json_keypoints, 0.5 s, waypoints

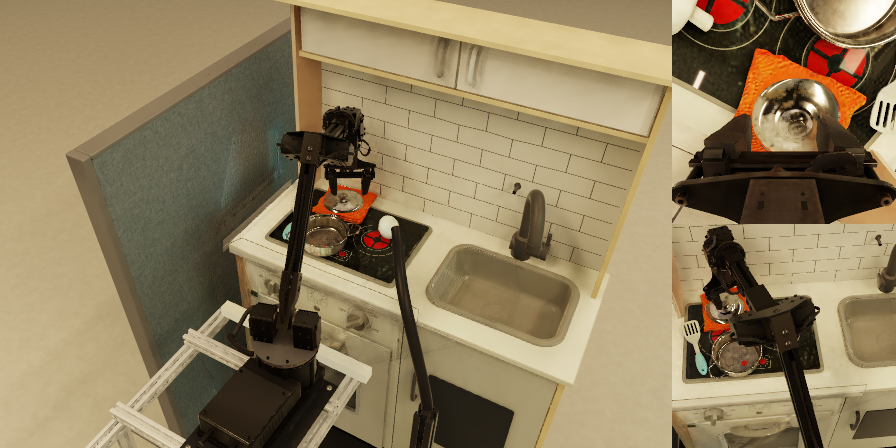R 420 140 54, -1 0 -100, -53 85 0, 49. Camera -468 -369 809, 66 40 -64, 52 -85 0
{"arm": {"points": [420.9, 140.7, 174.3, 438.2, 110.9, 54.2, 401.7, 169.7, 54.3]}}

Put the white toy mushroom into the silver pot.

{"arm": {"points": [386.5, 42.2, 192.8, 405.7, 11.8, 73.1, 369.8, 71.0, 72.4]}}
